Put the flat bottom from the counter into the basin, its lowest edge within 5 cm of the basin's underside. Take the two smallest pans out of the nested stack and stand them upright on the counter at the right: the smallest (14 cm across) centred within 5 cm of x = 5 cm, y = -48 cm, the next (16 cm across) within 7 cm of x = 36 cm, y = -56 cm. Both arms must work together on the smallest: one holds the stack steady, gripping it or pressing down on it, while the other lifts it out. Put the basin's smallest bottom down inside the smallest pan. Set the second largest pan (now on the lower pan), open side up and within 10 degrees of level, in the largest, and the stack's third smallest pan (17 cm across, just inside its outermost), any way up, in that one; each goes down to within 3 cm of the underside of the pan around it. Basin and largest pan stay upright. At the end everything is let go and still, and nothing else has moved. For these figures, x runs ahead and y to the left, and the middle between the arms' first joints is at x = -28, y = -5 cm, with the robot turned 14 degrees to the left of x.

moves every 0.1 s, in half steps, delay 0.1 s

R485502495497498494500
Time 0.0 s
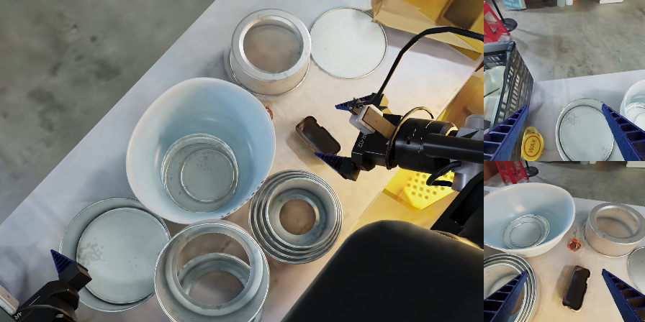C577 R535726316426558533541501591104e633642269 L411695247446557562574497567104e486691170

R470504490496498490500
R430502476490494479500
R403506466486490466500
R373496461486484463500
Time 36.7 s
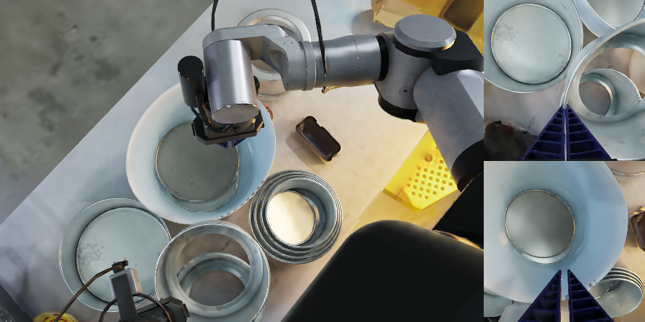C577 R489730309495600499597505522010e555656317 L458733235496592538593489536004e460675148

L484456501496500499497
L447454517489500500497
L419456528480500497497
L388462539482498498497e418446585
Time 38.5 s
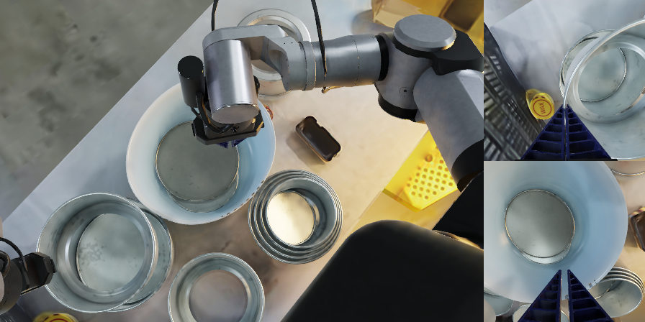C577 R489730309495600499597505522010e555656317 L407723247500599516592493538004e436654182

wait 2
L500512500
L500526500
L500544497
L501556496
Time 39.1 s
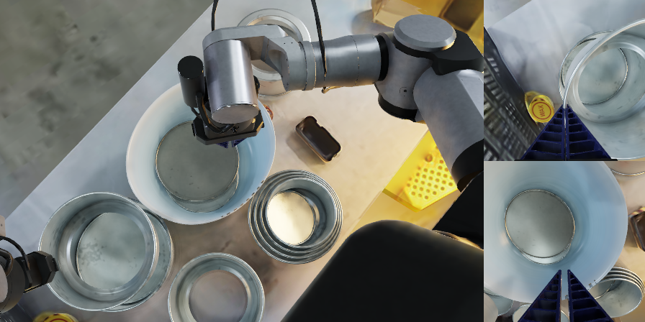C577 R489730309495600499597505522010e555656317 L407727248500599516592493538004e437655183

L500560494
L500560494
L501558496
L501560496
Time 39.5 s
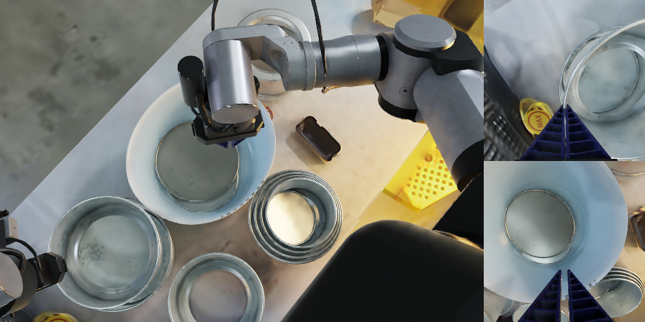C577 R489730309495600499597505522010e555656317 L407738248500599516592493538004e439659185

L503550497
L507542499
L507532502
L507528499
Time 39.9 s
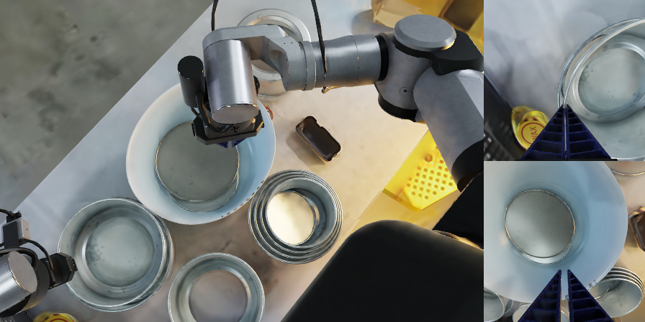C577 R489730309495600499597505522010e555656317 L408748249501599516592493538004e442662188

L503522497
L501520496
L500510497
L500504497
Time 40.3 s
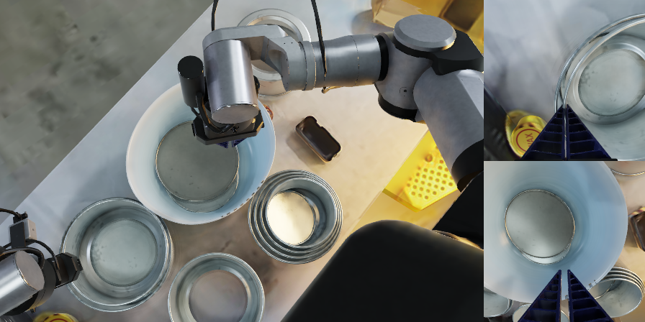C577 R489730309495600499597505522010e555656317 L408752249501599516592493538004e443663189

L500502497
L500502497
L500502497
L500502497
L500502497
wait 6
L500502497499500499514
L500502497499500499505
hold
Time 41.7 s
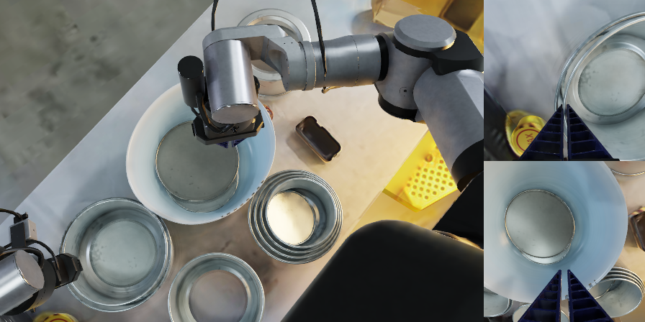C577 R489730309495600499597505522010e555656317 L408753248501599515592493538009e443663190

L500496506
L500496506
L499496504
hold
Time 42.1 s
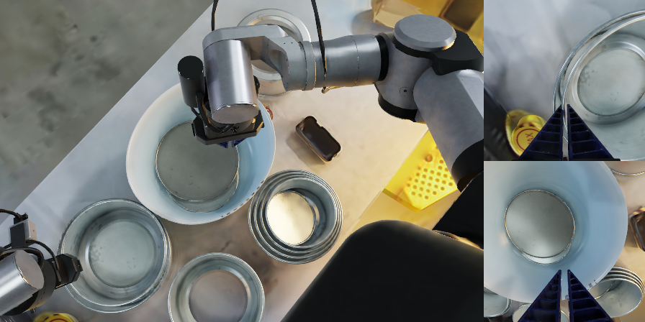C577 R489730309495600499597505522010e555656317 L408752248501599515592493538008e443663190

L501484501
L501470501
L507450504
L517438503
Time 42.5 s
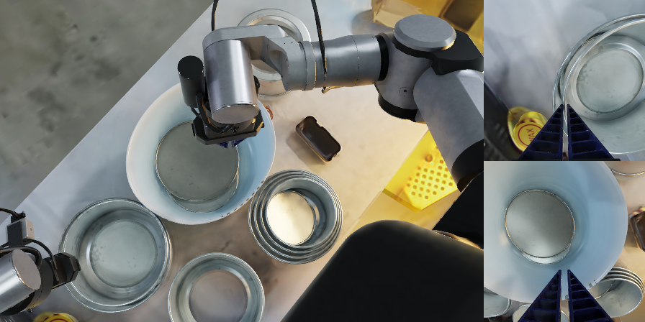C577 R489730309495600499597505522010e555656317 L409748248501599515592493539008e442662188

L547434505501506501500
L573438504500510503500
L605458502496522504500
L625478497493532504500
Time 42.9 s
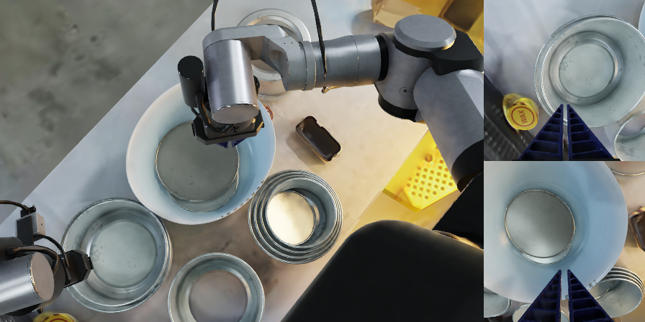C577 R489730309495600499597505522010e555656317 L421735249501599514594494535008e440662181

L636488494493534504500
L634490495493532504500
L636494500493534504500
L636498502493534504500
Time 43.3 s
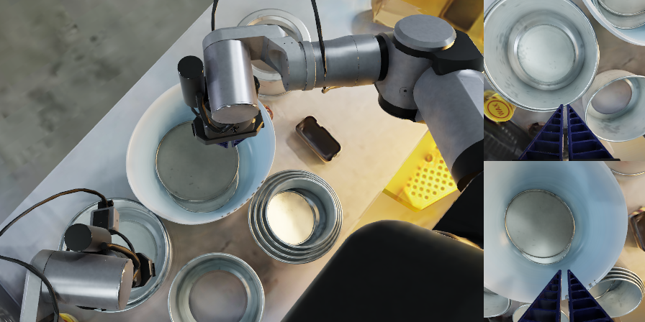C577 R489730309495600499597505522010e555656317 L448732248500600508599499513008e443666180

L620502509513538499500e501502499
L603504512534544492500e491498453
L593510504540546489500
L600514509538546488500
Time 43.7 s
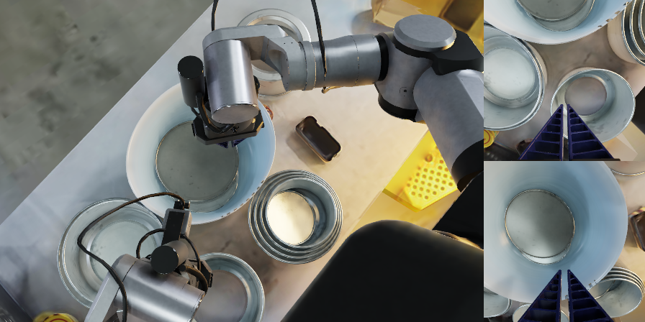C577 R489730309495600499597505522010e555656317 L472733250506597522599498483008e445668178

L596516510538544488500
L596518510538544488500
L595528509540536481500
L597534512543528475500
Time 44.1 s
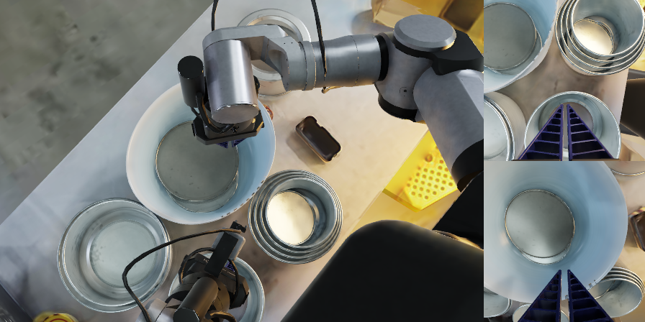C577 R489730309495600499597505522010e555656317 L492736254526585545587499451008e449671165

L583546506539520474500e539520446
L576548504536516471500
L548538504524508479500
L527530499513504490500
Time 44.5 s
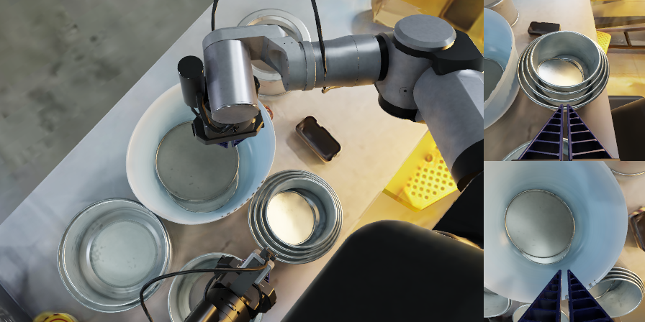C577 R489730309495600499597505522010e555656317 L510743257549562562578500438008e454674157

L513512502507502496500
L503506497
hold
hold
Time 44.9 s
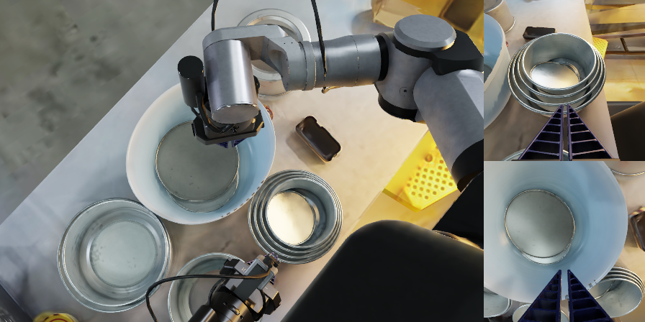C577 R489730309495600499597505522010e555657317 L513745257552557564577500437008e454675158

R509502486499500499500 L499500501500500500492
R519502471497500497500 L499500501500500500492
R541506433490502493500
R555508405487504490500
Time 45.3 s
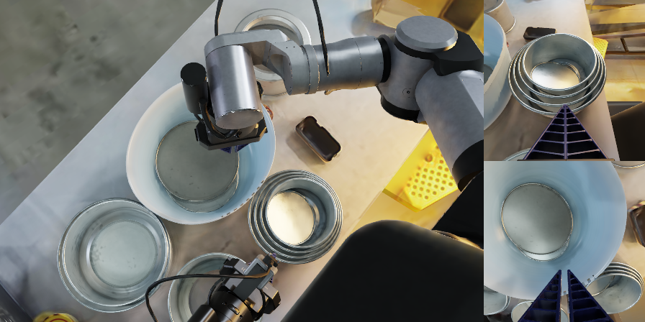C577 R492730304496600497598504520010e557657316 L513745257552557564577500437000e454675158

R566512387486504488500 L500512500
R569514378485504487500e523516492 L501522501
R555538402489500491500e519516490 L504522501
R541558436493498496500 L503516503
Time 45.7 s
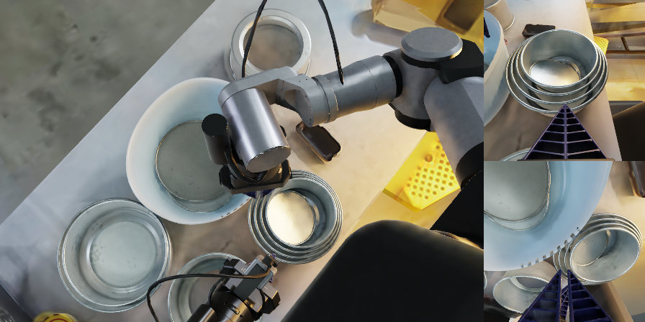C577 R504734282504599487599498516010e561662314 L513748257552557564577500437000e454675159

R526554461 L501512501
R513544479 L501512501
R504524493 L501506501
R504508493
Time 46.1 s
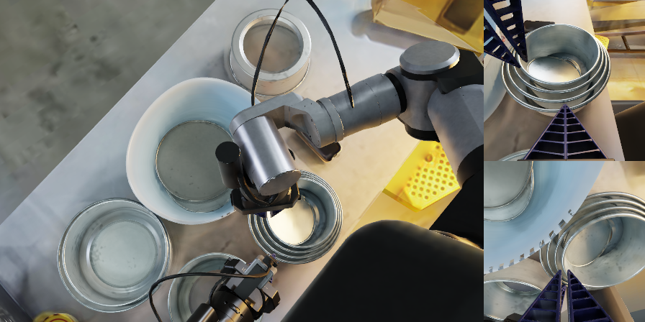C577 R509743275506599485599497516010e564666312 L513750257552557564577500437000e454675160

hold
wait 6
R499508501 L500502500
R499518504 L500504500
R500520506
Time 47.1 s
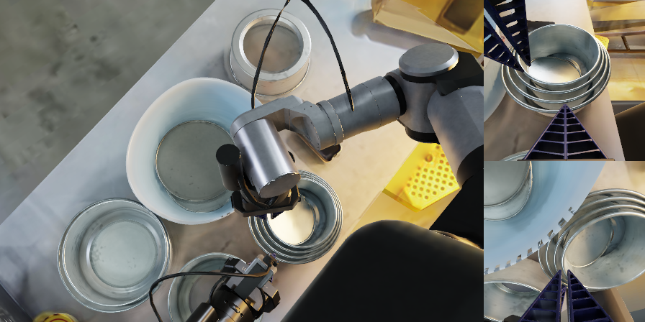C577 R509745275505599485599497517010e564666311 L513751258552557564577500437000e454675161

R500518503
R500516503
R501516501
R501516501
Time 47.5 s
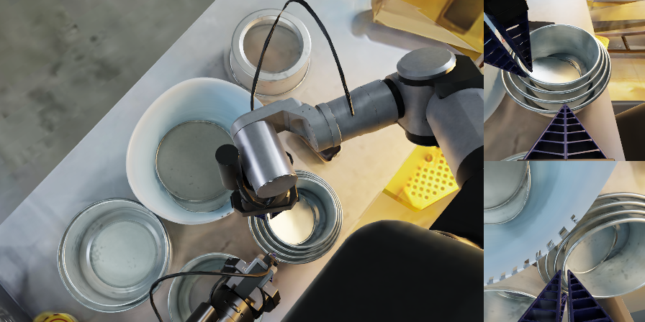C577 R509748275506599485599497516010e564667310 L513751258552557564577500437000e454676161

R501516501
R501510501
hold
hold
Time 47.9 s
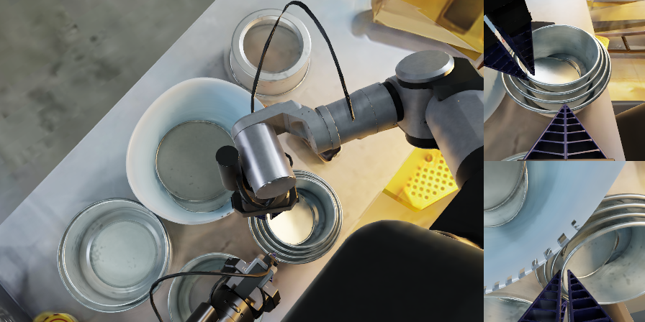C577 R509751275506599485599497516010e564668309 L513751258552557564577500437000e454676161

hold
R500500500500500500490 L501502499
R500500500500500500490 L501504499
R501488501
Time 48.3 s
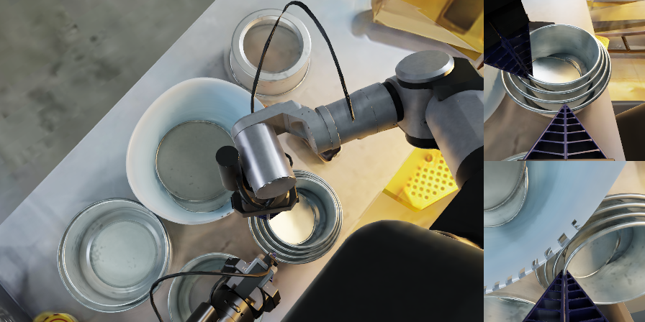C577 R509751275506599485599497516004e564668310 L513751258552557564577500437000e454676161

R500474500
R497450503 L500504497
R496434504 L500502497
R496416504 L500502497
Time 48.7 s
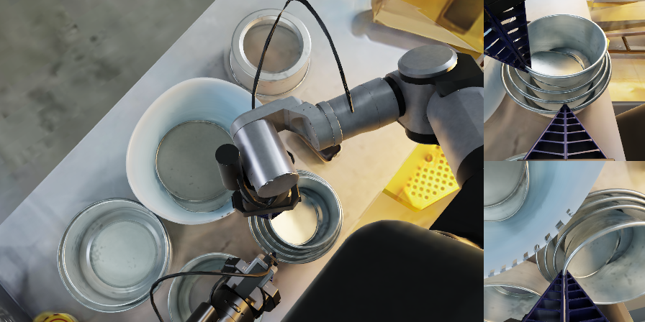C577 R509744275507599484599496516004e564666311 L513751258552557564578500437000e454676161

R497404503 L500502497
R493422504 L500502497
R493446504 L500502497
R497474503e493470518 L500502497
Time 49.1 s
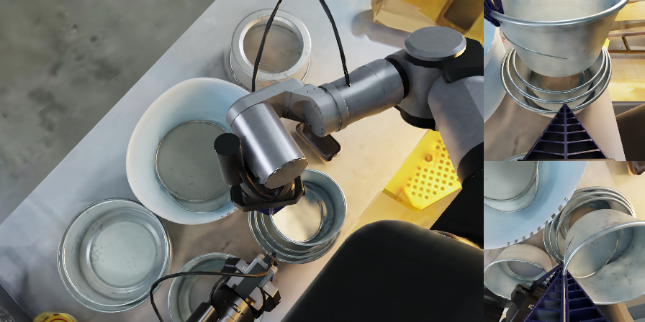C577 R509728275506599484599496516004e562661315 L513751258552557564578500437000e454676161

R499492504e495476515 L500502497
R503498503 L500502497
L500502497
L500502497
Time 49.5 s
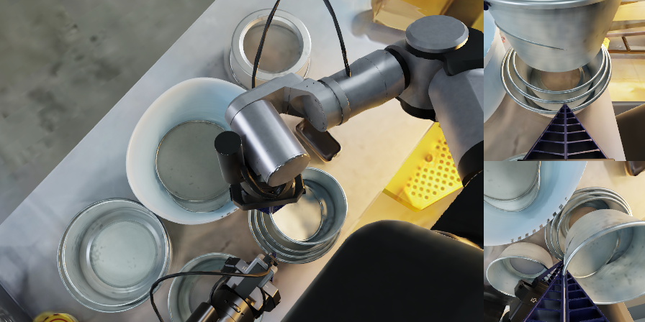C577 R509726275506599485599497516004e562657317 L513751258552557564578500437000e454676161

L500502497
L500502497
L500502497
L500502497
L500502497
L500502497
L500502497
L500502497
R511500512 L499488496
R524500522 L497474497
R552500548 L480458500490496507500
R572500566e589448523 L465450501483492514500
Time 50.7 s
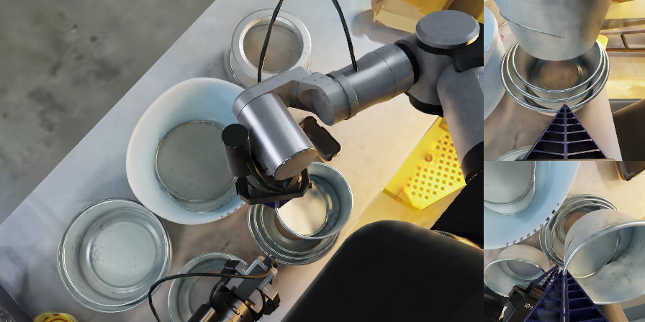C577 R513726279506599485599497517004e567654319 L512749256551560561577499437000e454675159

R582504588e597436517 L436440500474486522500
R580504598 L415438493463482530500
R574506609 L412440498463474525500
R567506616 L421450501466468516500
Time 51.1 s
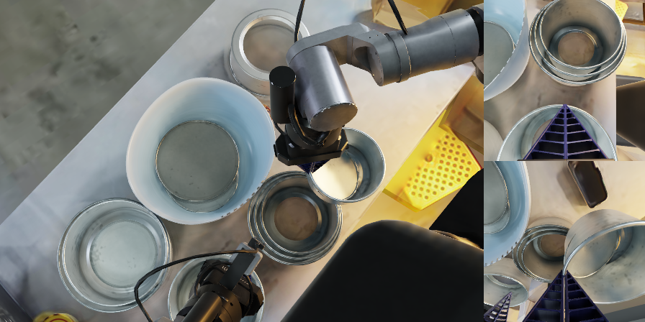C577 R529726297506599484598497518004e585642322 L497741252531582547585497448000e453675161

R564508619 L421464499466462514500
R564510621 L422468500466460511500
R560522611 L421476496464458509500
R558532606 L417478497464456512500e487482571
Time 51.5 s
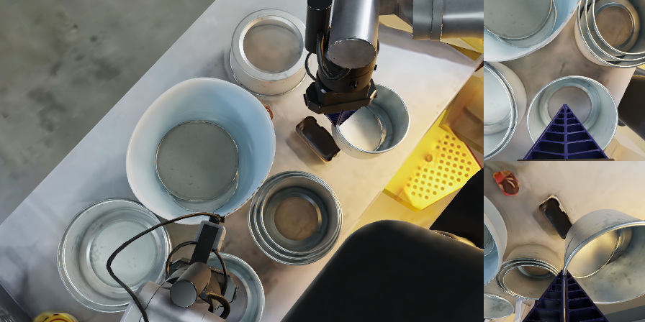C577 R543728321506599484598497518004e594634321 L480735249512596526597494476000e449673174

R548550581 L422480497467460509500
R537566561 L428480497470462507500
R529578539 L449486499480472505500
R526582533 L470490504490484504500e474460531
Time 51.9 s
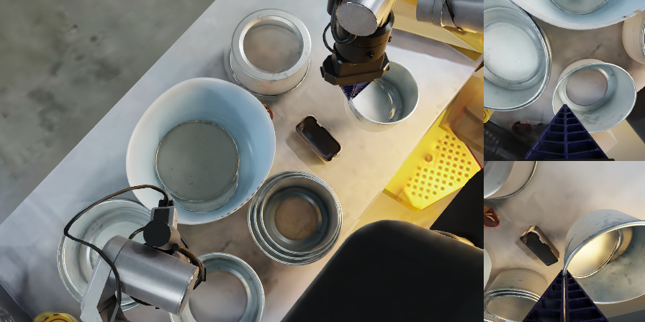C577 R551739337505599485598497517004e593639320 L465732247501600504600499505000e447669186

R517560520e483550488 L490494504496494501500e470458518
R511538514e490534490 L490494507
R503524509 L501496504
R504520507 L501496504
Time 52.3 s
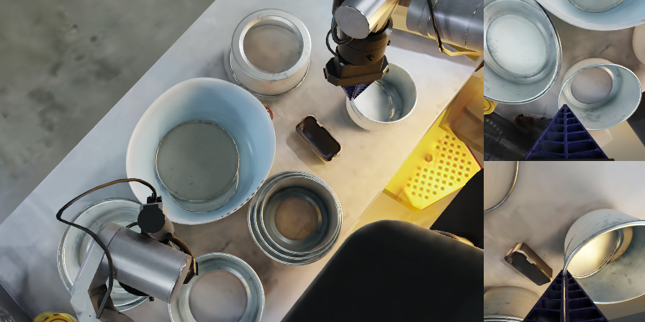C577 R555750341506599485599497517004e590648318 L462731247500600500600500510000e443663189

R503520503 L503496506e479466507
R501520501 L503496506e474460508
R500512500 L496498501
R501504501
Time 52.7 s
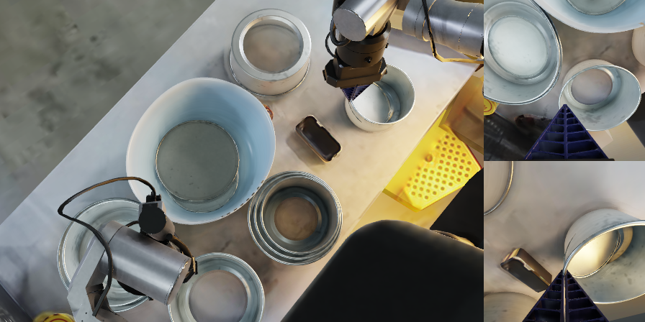C577 R555754341506599485599497516004e588650318 L462731248499600500600501510000e441660190

hold
hold
hold
hold
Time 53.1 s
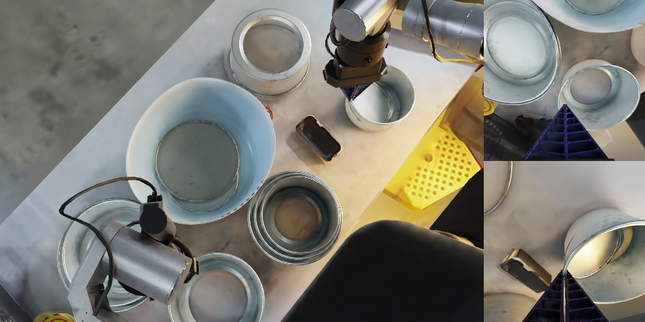C577 R555754342506599485599497516004e588650318 L462731248500600500600500510000e440659190

hold
hold
hold
R500500500500500500514
R500500500500500500507
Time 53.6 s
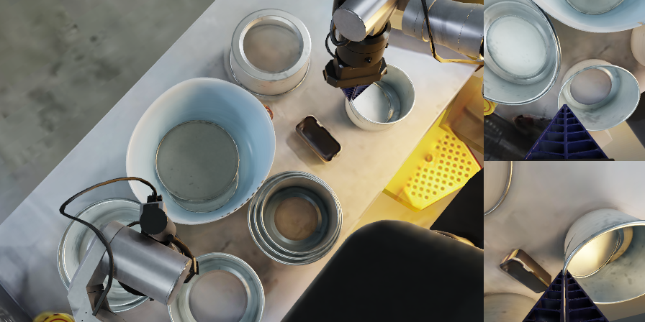C577 R555754342506599485599497516005e588650318 L462731248500600500600500510000e440659190

hold
hold
hold
hold
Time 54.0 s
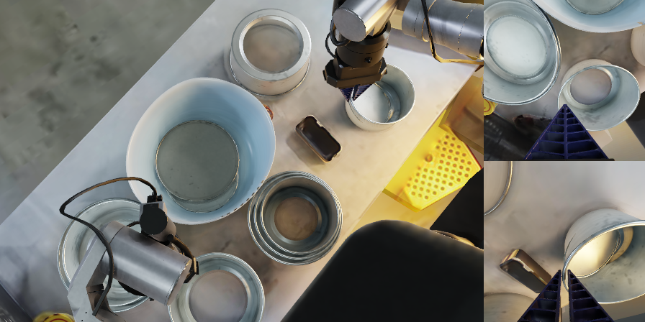C577 R555754342506599485599497516011e589650318 L462731248500600500600500510000e440659190

hold
R500486500
R500470500
R507470507501504510500
R513480510501506518500
R528492515501508527500
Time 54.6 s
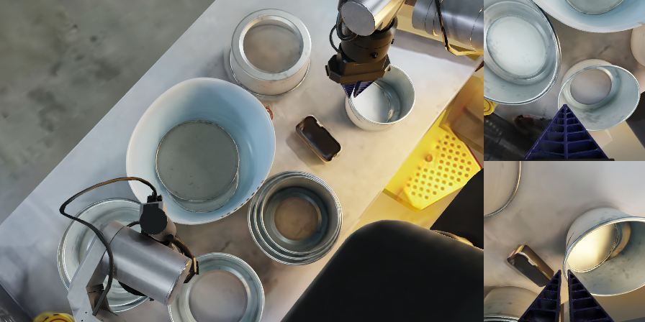C577 R555749342500599485599502515011e593647318 L462731248500600500600500510000e440659190

R527498519501510538500
R528520515501510521500
R518536510500506506500
R499544501
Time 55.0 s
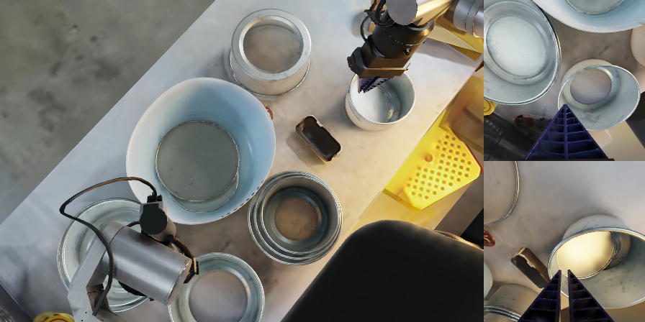C577 R560752345481597486597520511011e601646314 L462731248500600500600500510000e440659190

R503544503
R501532501
R501520501
R501516501
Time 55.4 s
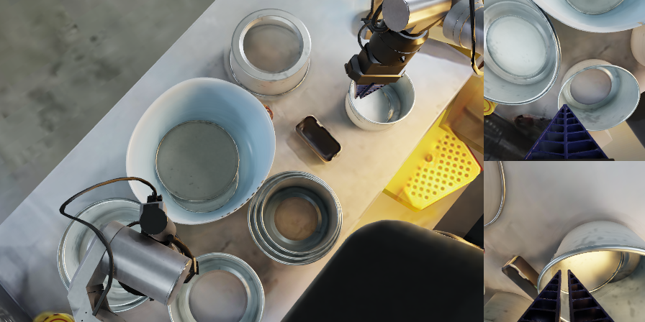C577 R560759345481597485597521510011e597652313 L462731248500600500600500510000e440659190

R503516500
R501508501
hold
hold
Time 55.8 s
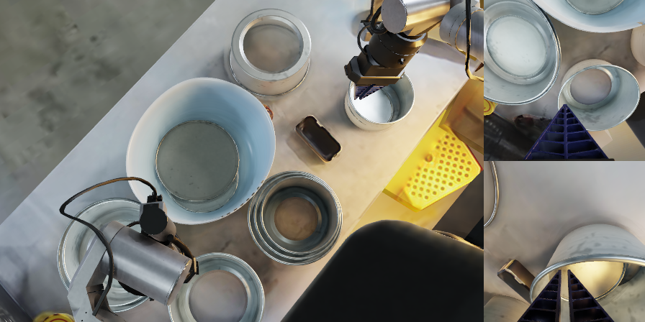C577 R560762345481597485597521510011e595654313 L462731248500600500600500510000e440659190

hold
R503506500
R504514501
R506520500
R507520499
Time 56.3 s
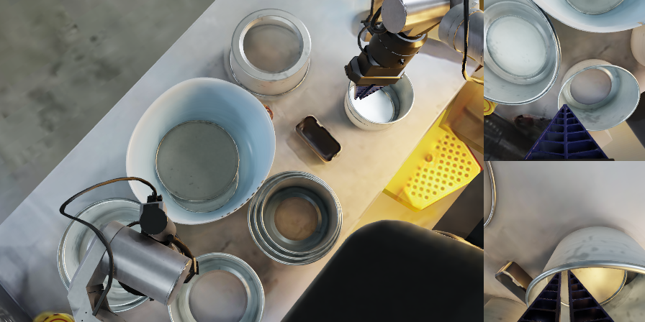C577 R561764346480597485597521510011e594655313 L462731248500600500600500510000e440659190

R506516503
R506516503
R503510503
hold
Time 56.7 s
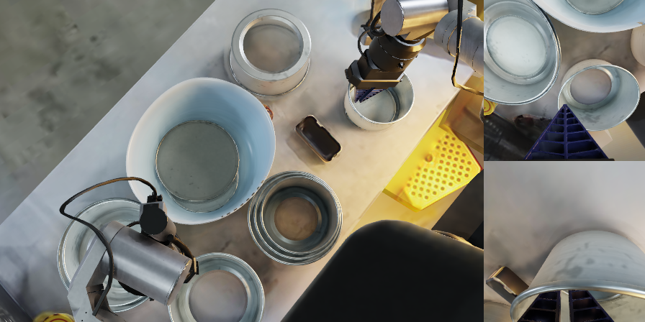C577 R562767346480597485597521510011e592658312 L462731248500600500600500510000e440659190

hold
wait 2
R501484499
R501470499
R503438503
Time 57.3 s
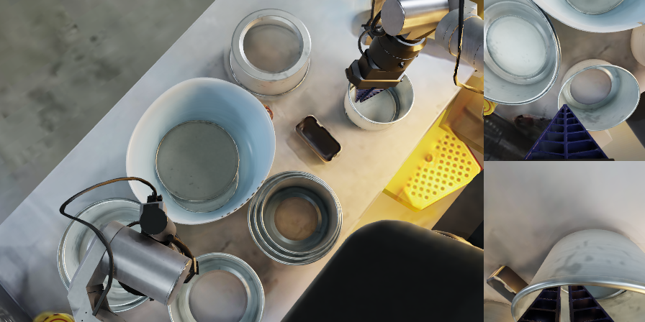C577 R562765346481597485597521510011e593656312 L462731248500600500600500510000e440659190

R501412501
R499412499
R493422490
R471436461
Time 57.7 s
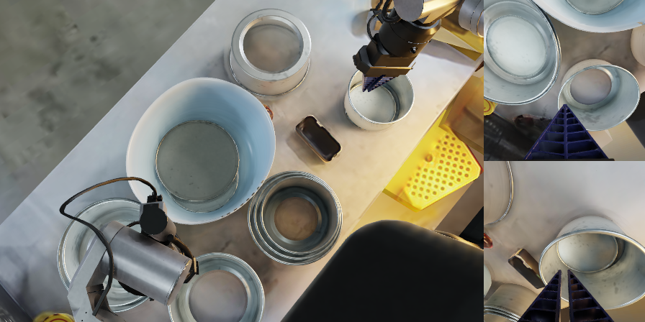C577 R562749346481597486597521509011e602644314 L462731248500600500600500510000e440659190

R450446440
R432462413503496497500
R422474405504496493500
R417488391503492492500e484514507
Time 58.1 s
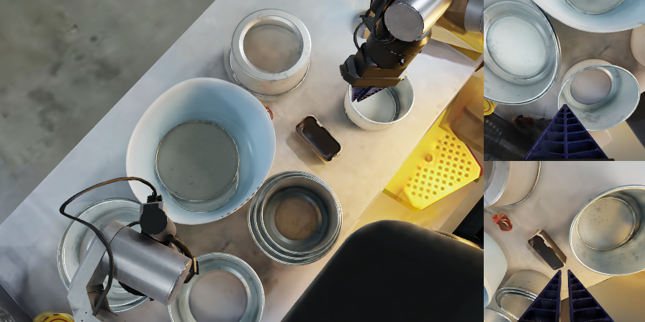C577 R552740333483598488598518508011e606635315 L462731248500600500600500510000e440659190

R416494395504492490500
R411498391504494490500
R413498395504492490500
R413498395504492490500
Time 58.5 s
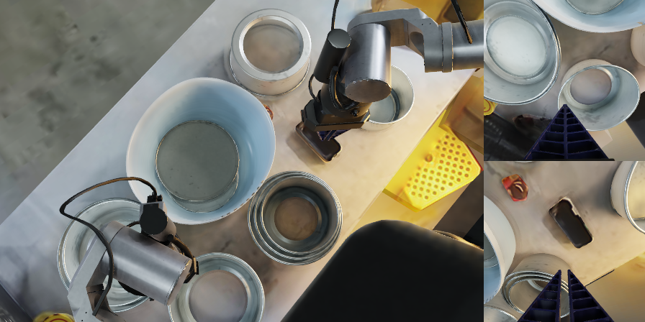C577 R535739312493599492599508512011e598643316 L462731248500600500600500510000e440659190

R414498397506494492500
R414498397504494490500
R418502398506494489500
R427516410504496493500
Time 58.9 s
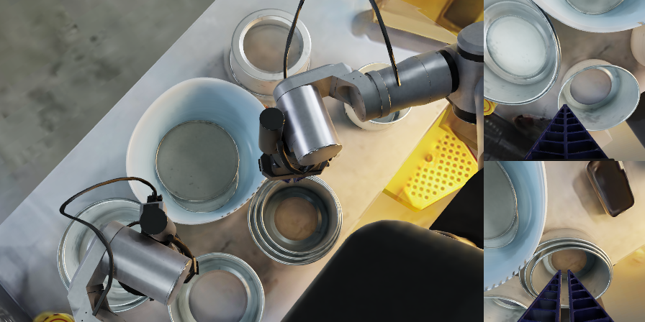C577 R518739290501600496599499515011e578659315 L462731248500600500600500510000e440659190

R439528417
R463526447
R478520466
R492512489
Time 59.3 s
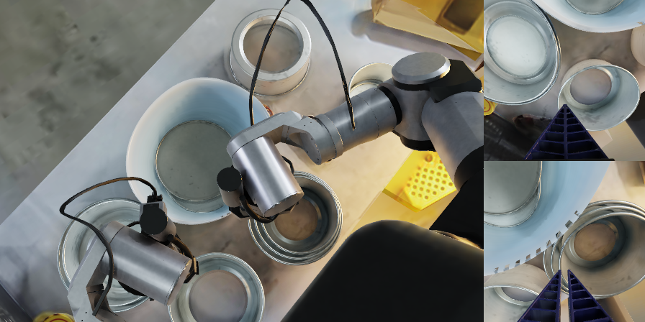C577 R506744276503600497599497517011e562669309 L462731248500600500600500510000e440659190

R499504496e490494504
Re493490507
hold
hold
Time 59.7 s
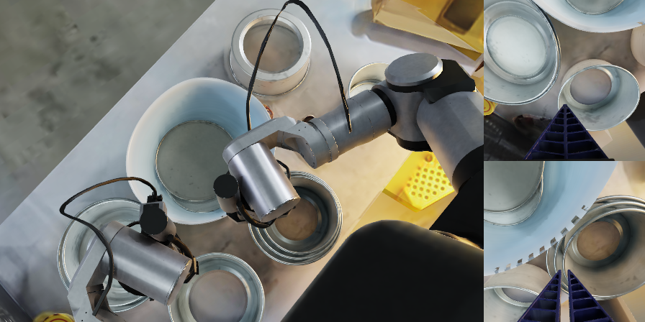C577 R506745274503600497599497517011e560669308 L462731248500600500600500510000e440659190

hold
R501508499
R501518496
R502520493
R500518494
